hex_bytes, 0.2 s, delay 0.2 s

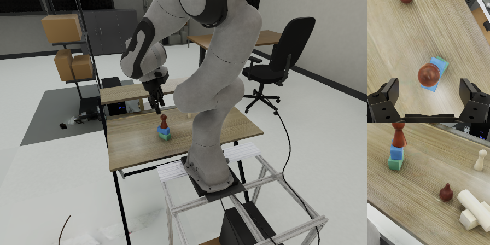R -111 492 844, 27 96 -3, -15 1 -99, 66. Camera 663, 0 57 82, 100 0 0

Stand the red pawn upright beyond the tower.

7FC8017FC800800800393
